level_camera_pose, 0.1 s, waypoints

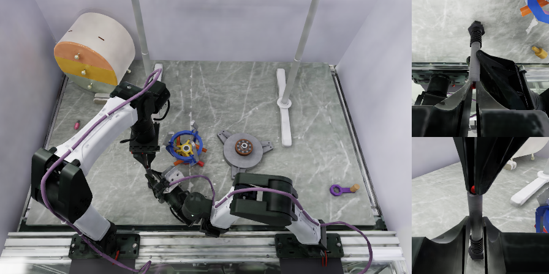R -136 843 361, -71 -12 70, 70 0 71, 16. L -141 789 378, 0 100 -2, 100 0 1, 6. Camera 954, 3 86 51, 100 -4 0
R466711340429488570570500571016 L465697345500600498600500501006

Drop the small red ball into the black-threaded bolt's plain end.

R466711340429488570570501571000 L465697344501600499600499502019
